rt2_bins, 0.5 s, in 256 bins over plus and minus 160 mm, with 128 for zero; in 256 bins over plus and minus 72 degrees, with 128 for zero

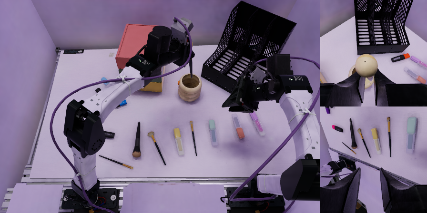R 261 -201 225, 38 59 -71, -9 -74 -66, 33. L 445 -79 296, 64 -72 -26, -71 -69 14, 13. Camera -184 20 942, 53 2 -85, -1 -100 -3

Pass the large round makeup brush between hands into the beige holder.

0 121 92 151 79 67 145 153 163 112 117 126 124 131 255
